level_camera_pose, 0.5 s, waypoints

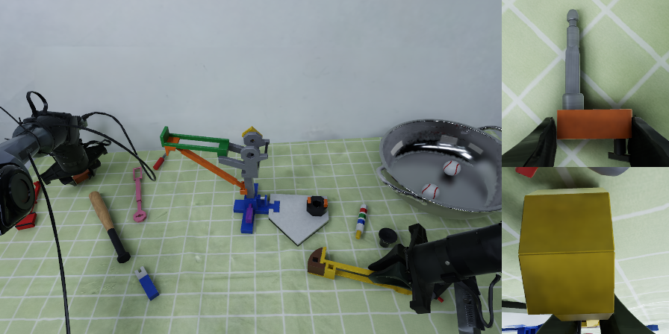R 183 511 244, -64 74 19, -32 -3 -95, 8. L -453 529 532, -30 90 31, 73 0 69, 41. Camera 547, -5 70 71, 100 7 0
R546628311436574519468497405008 L387632383470590531573500569041

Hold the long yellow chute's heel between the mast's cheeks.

R546619311437575519469498405000 L387629383470590531573500569000
